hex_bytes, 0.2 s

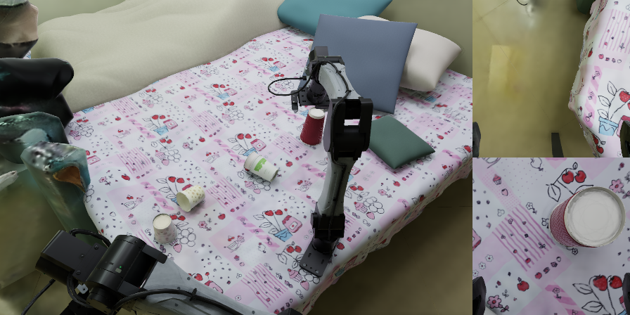R 252 717 945, 0 91 41, 100 0 2, 98. L -238 618 255, -38 89 26, 52 -2 85, 98. Camera 901, 0 71 70, 100 0 0

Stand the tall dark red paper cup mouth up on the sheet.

80C85F8267F080284B000800800800800800800000
